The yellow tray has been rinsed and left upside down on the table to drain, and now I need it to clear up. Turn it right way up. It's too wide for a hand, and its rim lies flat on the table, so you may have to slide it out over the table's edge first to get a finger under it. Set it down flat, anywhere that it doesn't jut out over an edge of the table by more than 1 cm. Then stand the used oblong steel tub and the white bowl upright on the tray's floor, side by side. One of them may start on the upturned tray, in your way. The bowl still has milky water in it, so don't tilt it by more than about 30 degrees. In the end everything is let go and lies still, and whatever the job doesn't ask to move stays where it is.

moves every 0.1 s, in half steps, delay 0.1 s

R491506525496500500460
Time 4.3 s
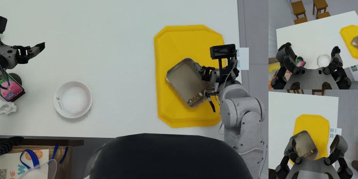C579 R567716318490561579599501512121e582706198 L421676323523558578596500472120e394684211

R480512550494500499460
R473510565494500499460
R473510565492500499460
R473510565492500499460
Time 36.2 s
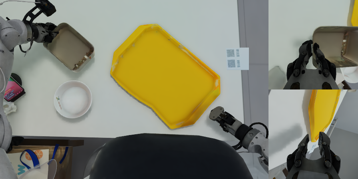C579 R574744275440556556459417538032e630658182 L424738351540584535575492434002e403669252

R504492486
R500504496e505492507
hold
hold
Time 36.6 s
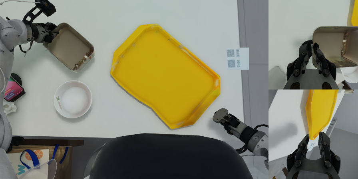C579 R575741273439557556458418538032e631652180 L424738351540584535575492434002e403669252

hold
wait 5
L527500491
L554500482
L571500476
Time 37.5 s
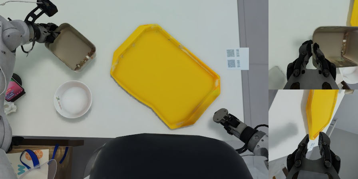C579 R575741273439557555458418539032e631652181 L428738350540585535575492434002e402670251

L567500475
L565500477
L567500477
L571500476
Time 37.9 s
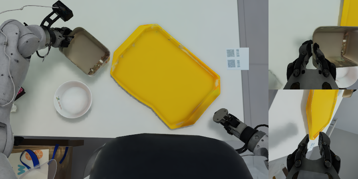C579 R575741273439557555458418539032e631652181 L441738346540585536575492435002e402674247

L571502474
L569502474
L569502474
L571502476
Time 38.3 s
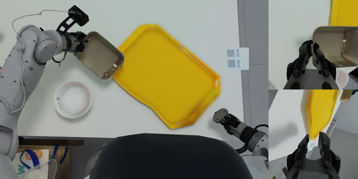C579 R575741273439557555458418539032e631652181 L455738342540584536575492435002e404678245

L569502475
L569500475
L569500474
L571500474
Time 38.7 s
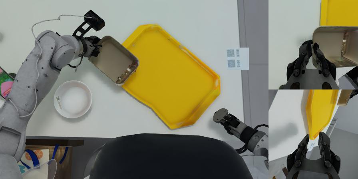C579 R575741273439557555458418539032e631652181 L468738337540584536575492434002e408681245

L571502474
L571502476
L569500475
L569500475
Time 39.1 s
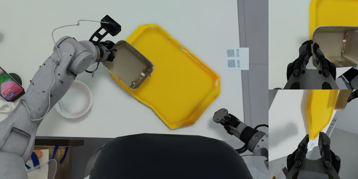C579 R575741273439557555458418539032e631652181 L482738333540584536575492434002e413684245

L569500474e538520498
L569500474e540520498
L571500474
L569500475
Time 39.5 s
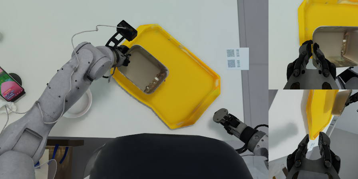C579 R575741273439557555458418539032e631652181 L495739328540584536575492434002e421687245

L569500474
L569498475
L571498476
L569500477
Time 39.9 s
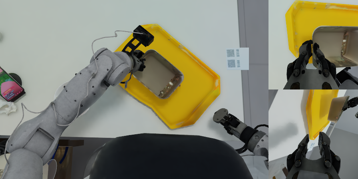C579 R575741273439557555458418539032e631652181 L509739324540584535575492434002e428689246

L567502475
L565504477
L565506477
L540504486
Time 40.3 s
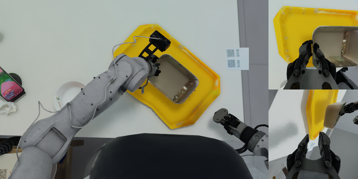C579 R575741273439557555458418539032e631652181 L523739319540584535575492434002e436690247

L527518491
L521532494
L521536488
L511532493
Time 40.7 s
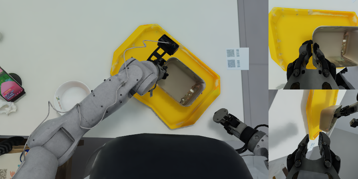C579 R575741273439557555458418539032e631652181 L529743318541584535574492434002e441691247

L502528496
L500524498
L500520496
L500516498
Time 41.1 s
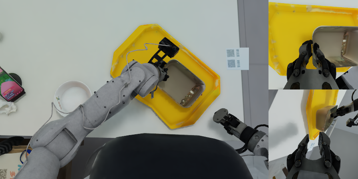C579 R575741273439557555458418539032e631652181 L529748317540584535575492434002e443691246

L502514498
L502514498
L502514496
L500512496
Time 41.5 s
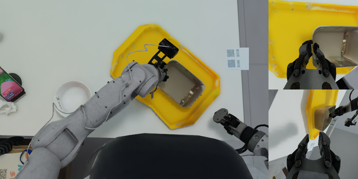C579 R575741273439557555458418539032e631652181 L530751317540584535575492434002e443691246

L500506496
L500504496
L500504496
L500504496
L500504498
L500504498
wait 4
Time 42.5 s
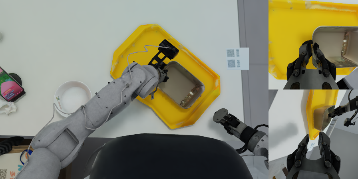C579 R575741273439557555458418539032e631652181 L530752317541584535575492434002e444692245

L498500500500500500540
L498500500500500500540
L498484502500500500534
L498468504500500500515
L493436505500498498505
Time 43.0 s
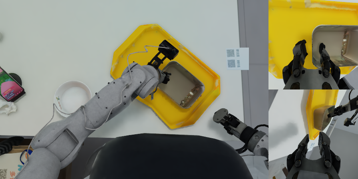C579 R575741273439557555458418539032e631652181 L530751316540585535574492434042e443691245

L487414507
L465432504500498496500
L446460498498496496500
L430484492494496497500
